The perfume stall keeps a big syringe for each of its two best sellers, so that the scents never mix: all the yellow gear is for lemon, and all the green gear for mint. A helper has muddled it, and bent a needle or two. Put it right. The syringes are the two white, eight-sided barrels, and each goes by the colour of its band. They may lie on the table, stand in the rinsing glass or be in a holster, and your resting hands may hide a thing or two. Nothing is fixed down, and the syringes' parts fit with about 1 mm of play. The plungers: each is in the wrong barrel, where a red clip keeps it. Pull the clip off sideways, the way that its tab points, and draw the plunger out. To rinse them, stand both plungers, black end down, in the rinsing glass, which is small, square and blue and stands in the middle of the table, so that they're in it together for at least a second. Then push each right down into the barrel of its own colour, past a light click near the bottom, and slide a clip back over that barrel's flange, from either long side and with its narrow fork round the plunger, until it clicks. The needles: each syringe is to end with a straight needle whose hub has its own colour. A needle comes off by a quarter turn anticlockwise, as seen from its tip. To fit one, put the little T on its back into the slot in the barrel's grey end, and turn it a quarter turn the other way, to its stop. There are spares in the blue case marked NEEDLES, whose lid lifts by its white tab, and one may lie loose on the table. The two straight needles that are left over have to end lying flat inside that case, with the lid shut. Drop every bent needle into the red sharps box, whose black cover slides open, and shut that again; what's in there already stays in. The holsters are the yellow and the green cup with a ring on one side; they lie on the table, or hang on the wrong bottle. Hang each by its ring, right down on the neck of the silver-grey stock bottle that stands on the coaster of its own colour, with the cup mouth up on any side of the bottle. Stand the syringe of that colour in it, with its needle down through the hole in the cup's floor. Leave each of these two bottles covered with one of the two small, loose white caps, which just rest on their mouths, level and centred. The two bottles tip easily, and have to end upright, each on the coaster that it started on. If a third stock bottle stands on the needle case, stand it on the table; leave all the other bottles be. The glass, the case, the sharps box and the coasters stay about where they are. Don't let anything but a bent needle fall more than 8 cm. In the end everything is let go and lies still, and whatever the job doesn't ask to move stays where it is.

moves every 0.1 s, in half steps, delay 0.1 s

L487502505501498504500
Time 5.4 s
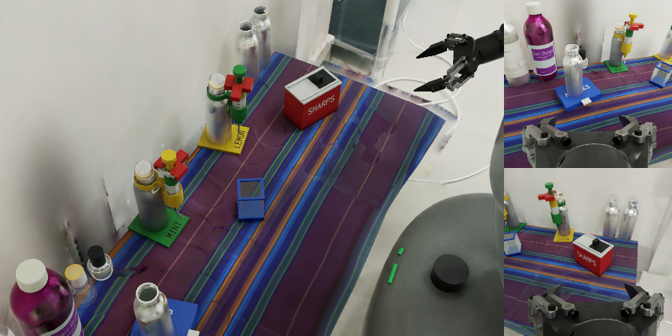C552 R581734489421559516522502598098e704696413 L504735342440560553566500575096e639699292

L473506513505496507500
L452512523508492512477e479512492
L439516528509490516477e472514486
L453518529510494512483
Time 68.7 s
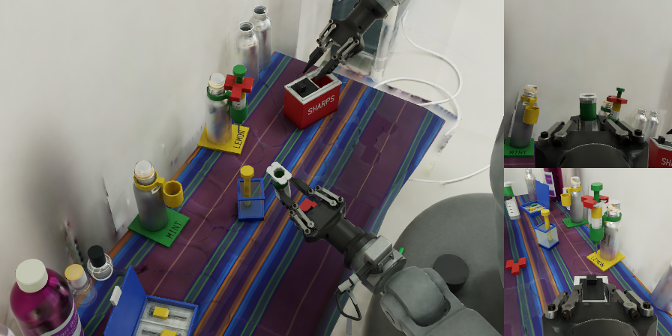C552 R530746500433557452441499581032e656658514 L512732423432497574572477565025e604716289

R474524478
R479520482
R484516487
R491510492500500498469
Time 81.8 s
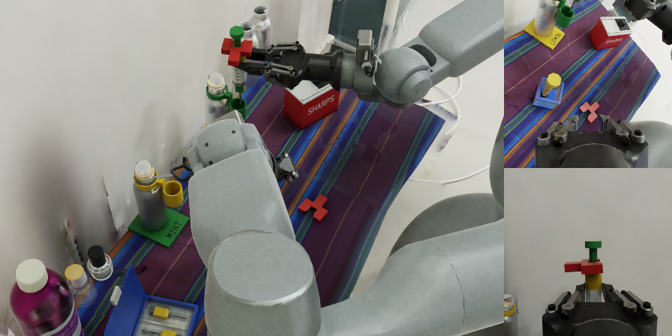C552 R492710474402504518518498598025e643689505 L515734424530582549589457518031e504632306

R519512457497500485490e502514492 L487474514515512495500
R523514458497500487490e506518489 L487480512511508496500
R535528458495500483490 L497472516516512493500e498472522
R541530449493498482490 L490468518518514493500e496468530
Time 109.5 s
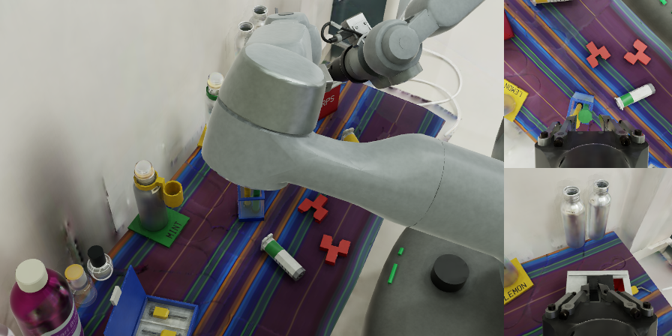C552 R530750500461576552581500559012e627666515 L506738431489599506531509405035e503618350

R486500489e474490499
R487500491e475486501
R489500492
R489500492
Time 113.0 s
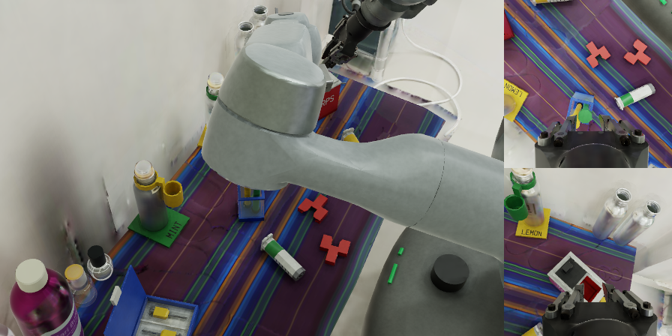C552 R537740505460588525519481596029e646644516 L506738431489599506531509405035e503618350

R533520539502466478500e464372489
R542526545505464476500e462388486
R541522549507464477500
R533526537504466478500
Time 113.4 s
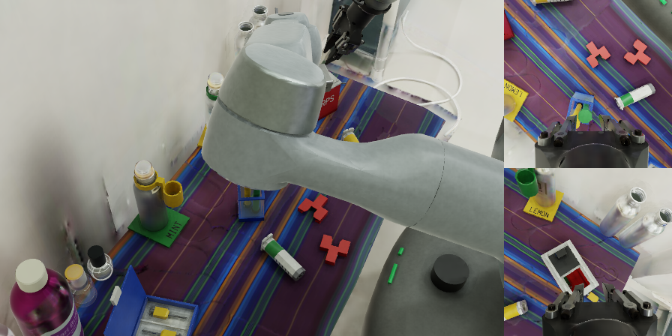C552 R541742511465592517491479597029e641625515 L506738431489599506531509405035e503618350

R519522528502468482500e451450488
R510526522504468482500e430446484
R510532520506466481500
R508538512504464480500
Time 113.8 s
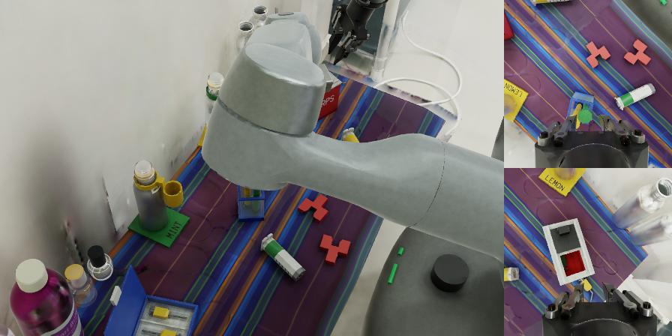C552 R544747515474596510465481592029e632616512 L506738431489599506531509405035e503618350

R506538511504466482500e411470476
R503536513504466482500e408474473
R507534514504466482500
R502522511502480488500
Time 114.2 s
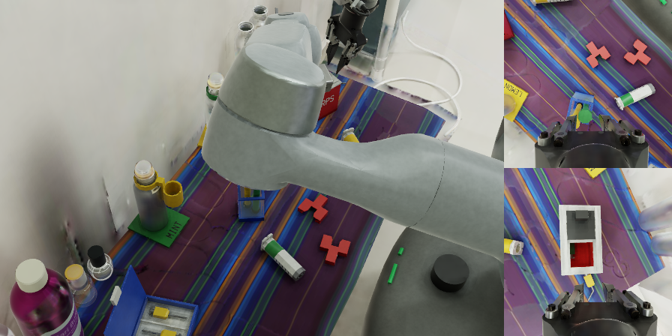C552 R545755516483598506441485579029e616612508 L506738431489599506531509405035e503618350

R502518509502484490500
R501518506502480492500
R501518506502482492500e458500485
R501514506502486492500e464500487
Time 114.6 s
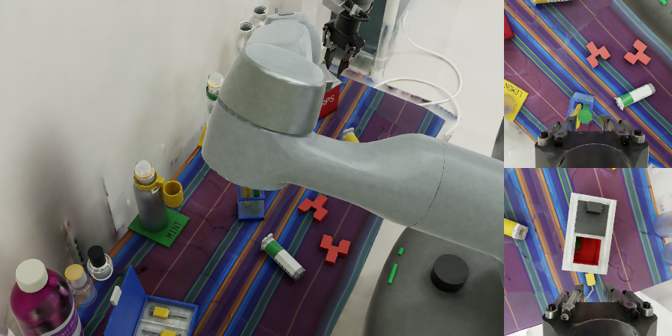C552 R546759517489599505429489570029e608612506 L506738431489599506531509405035e503618350

R501512506504488493500
R501512506501490494500
R502512502501490494500
R501510506501490496500
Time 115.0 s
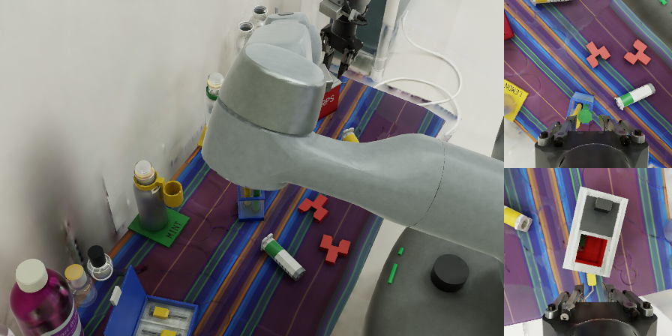C552 R546762517493600505423492564029e602613504 L506738431489599506531509405035e503618350

R500510502501490496500
R501506504
hold
hold
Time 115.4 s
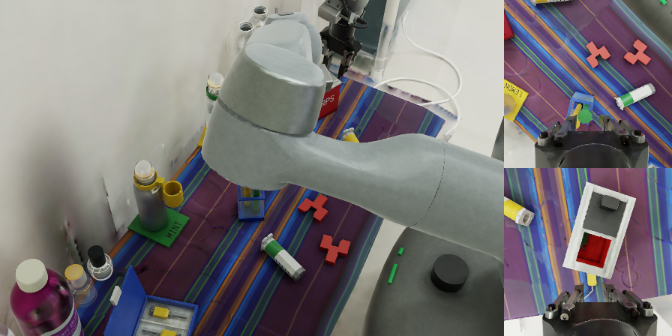C552 R546763518495600505420493559029e600614504 L506738431489599506531509405035e503618350

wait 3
R500506500
R500512500496498499500
R498524500496494497500
R495530503496494497500
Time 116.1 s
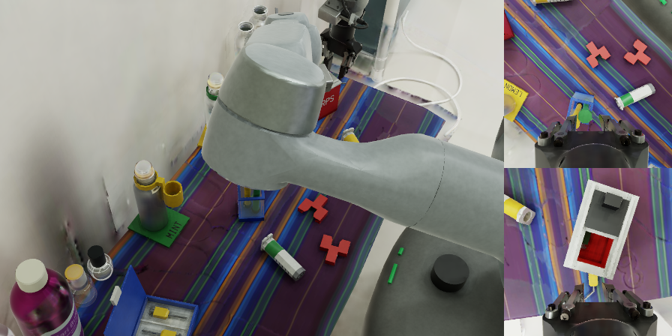C552 R546765518496600504419495559029e599615504 L506738431489599506531509405035e503618350

R494534499
R494532501498498500500
R494526499
R494518501e501520506
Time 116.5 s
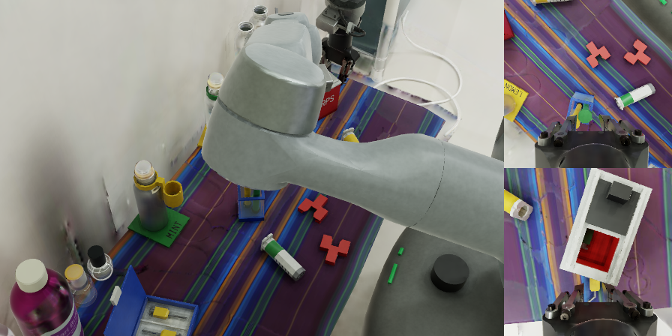C552 R546772518498600502418497557029e596620504 L506738431489599506531509405035e503618350

R494508501500500502472e507512507
R496502499500500502472
R498500500500500502481
R498500500500500502485
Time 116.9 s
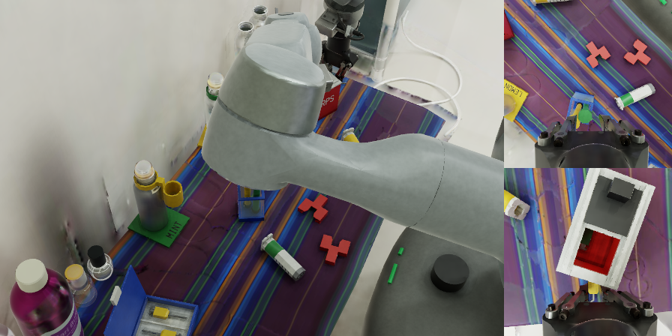C552 R546773518497600502417497556016e596622505 L506738431489599506531509405035e503618350

R498500498500500500485
R498500498500500500485
R498490498
R500480498
R501460504495502505490
R505450507491502506490
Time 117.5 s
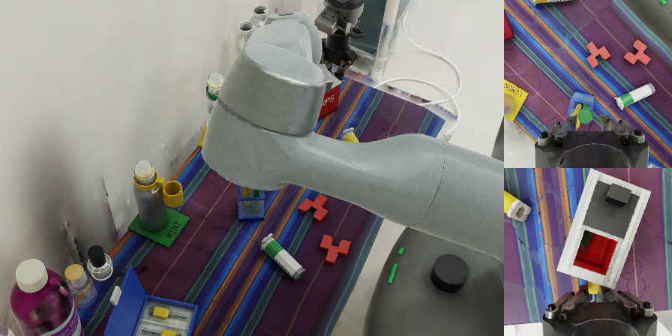C552 R545771518497600501417497556016e598620505 L506738431489599506531509405035e503618350

R509448516483502513490
R508450520476502518490
R514452529471506521490e601512537
R511452535469506522490e601526535
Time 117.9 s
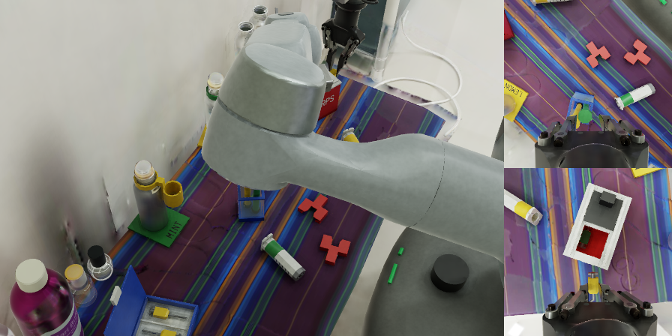C552 R547760520488598487417497556016e609617509 L506738431489599506531509405035e503618350

R505450527469506524490
R497448524468506526490
R489450512468506526490
R489452506469506524490
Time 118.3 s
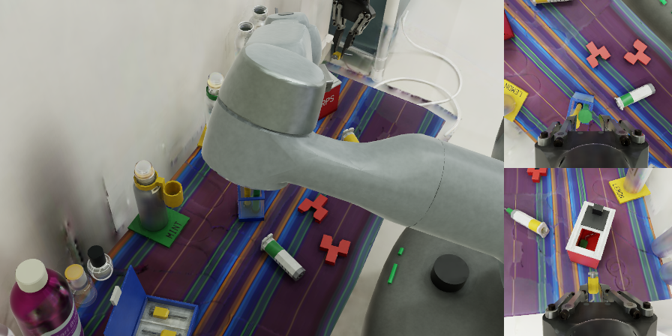C552 R548751523472589465418497558016e625622514 L506738431489599506531509405035e503618350

R483456493469504522490
R478460487471504525490
R474468476471504525490e524552511
R473474470469504522490e520558510
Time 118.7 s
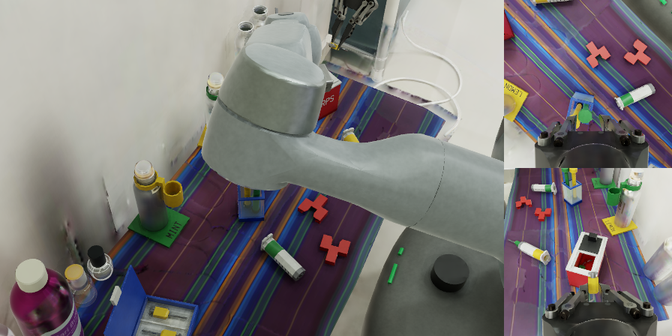C552 R545743519458574447420498560016e630630516 L506738431489599506531509405035e503618350

R466480465467504524490
R466484465471504525490
R482494480483502515490
R482494480485502511490
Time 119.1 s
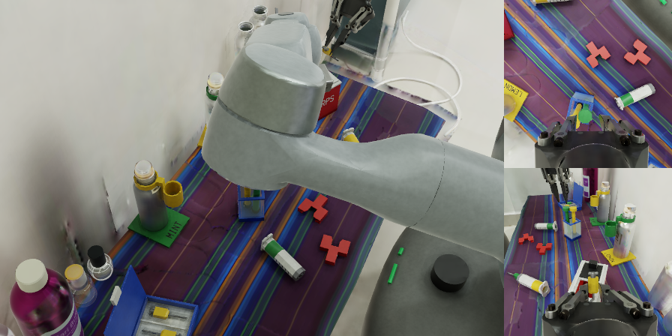C552 R540740512448554434421499561016e631640517 L506738431489599506531509405035e503618350

R478492477483502513490e504544501
R483498474483500511490e508548502
R480490488487502512490
R481488492490504510490
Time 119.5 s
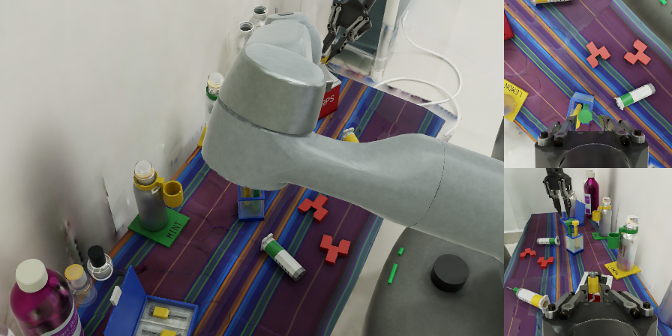C552 R537740507444543429421500562016e631648517 L506738431489599506531509405035e503618350

R488494489492502509490
R490496490493500507490
R489496492493500505490e509526498
R489496492495502505490e513528498
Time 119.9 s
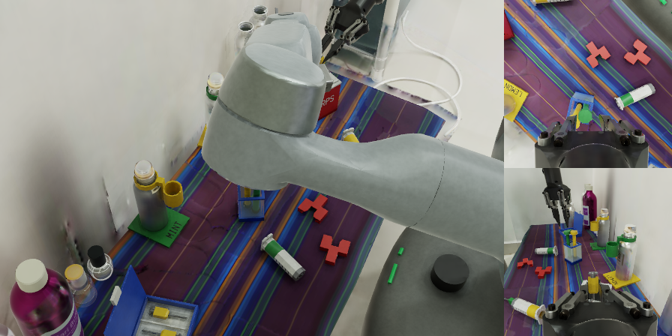C552 R536740505442536427422500562016e630651517 L506738431489599506531509405035e503618350

R487490495494502507490
R490490498494502507490
R494496499
R496496499
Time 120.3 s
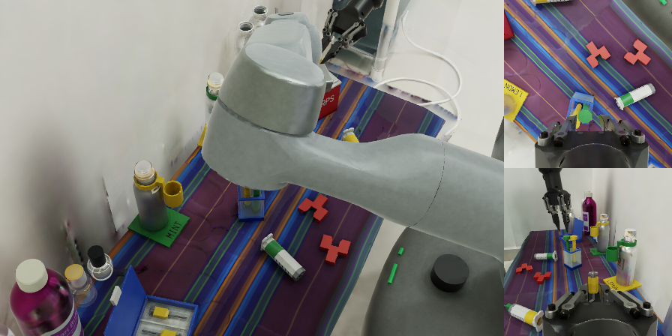C552 R534739503441531426422500563016e631655517 L506738431489599506531509405035e503618350

R496496501
R496496501
R496496501
R496496499
R498496500
R498496500
R498496502
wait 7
R500502500
R500506500
R500512500
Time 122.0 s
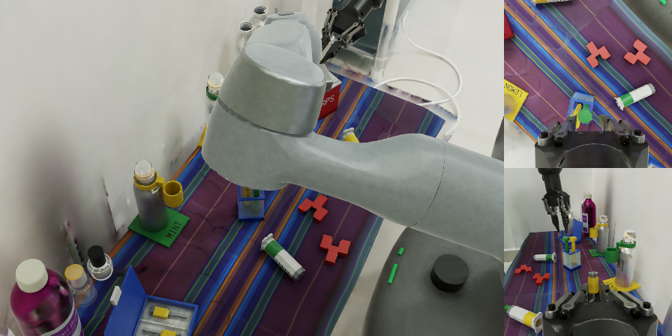C552 R534739504440531426422499563016e631656517 L506738431489599506531509405035e503618350

R500518498
R500522498500500498490e505526497
R502526498e507532495
R501520504
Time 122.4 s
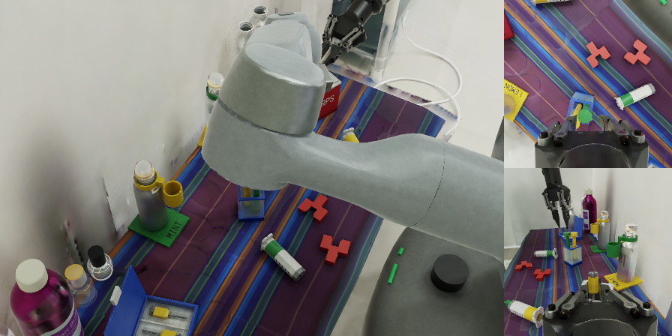C552 R534743503441531426422500563016e631658516 L506738431489599506531509405035e503618350

R507522507
R508524502
R510524500
R509520498e509524496
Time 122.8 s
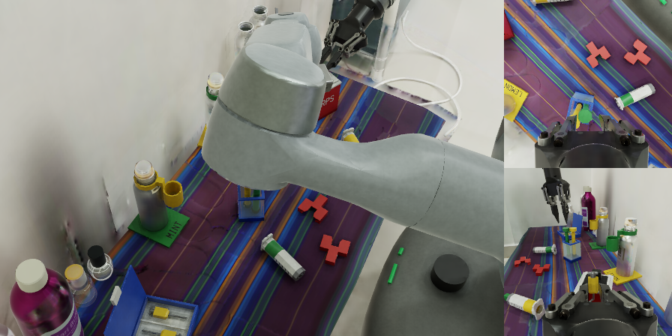C552 R536747504440531426423500563016e631662516 L506738431489599506531509405035e503618350

R508516500e513526495
R502502502500500502516
R499498504500500500516
R502502500500500500515
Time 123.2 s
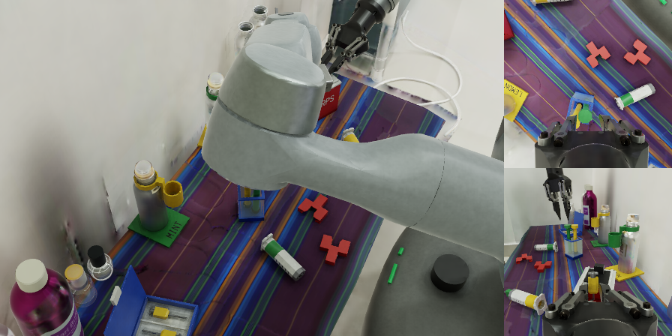C552 R537749504440531426422500563021e632666515 L506738431489599506531509405035e503618350

R502504500500500500506
hold
hold
hold
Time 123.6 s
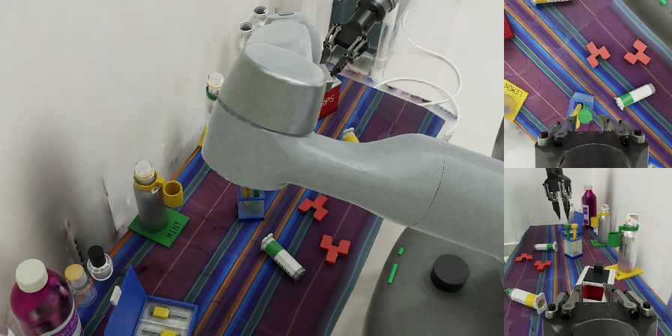C552 R537749505440531426422500563031e632666515 L506738431489599506531509405035e503618350

R499502496
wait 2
R505498503
R508496510
R511494515
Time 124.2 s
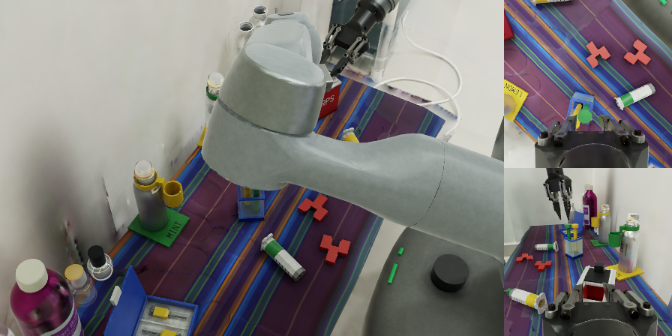C552 R537749504440531426422500563031e632666515 L506738431489599506531509405035e503618350

R513494517
R511496515
R509496514e517512497
R507496514e517514497
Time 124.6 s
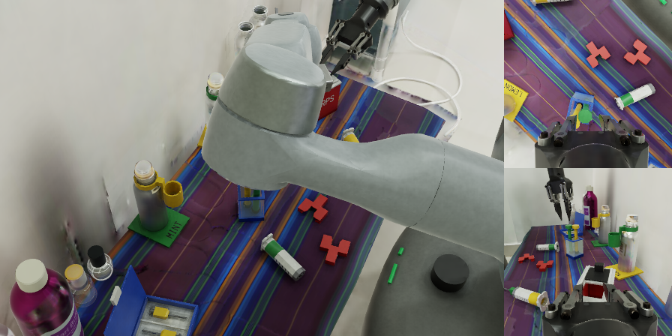C552 R539748506441531426422500562031e633666515 L506738431489599506531509405035e503618350

R505492515
R505494513
R509500508
R505498507
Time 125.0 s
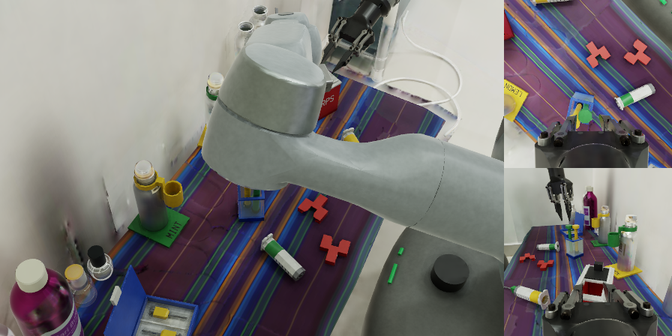C552 R540748508440531426422500563031e635668515 L506738431489599506531509405035e503618350

R503500505
R501500504
hold
hold
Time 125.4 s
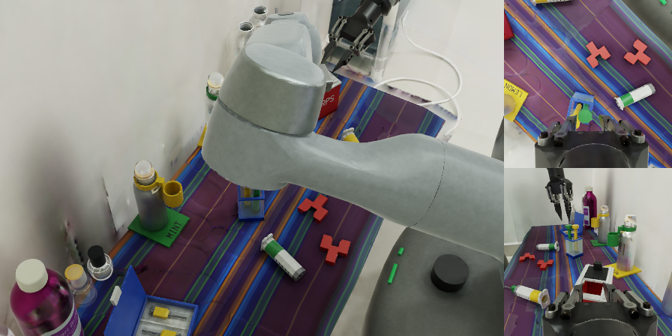C552 R540748509440531426422500563031e635667515 L506738431489599506531509405035e503618350

hold
R496498497501504496500
R491496492502508492500
R487490481507514485500
R485490474510518480500
R493488476504510489500
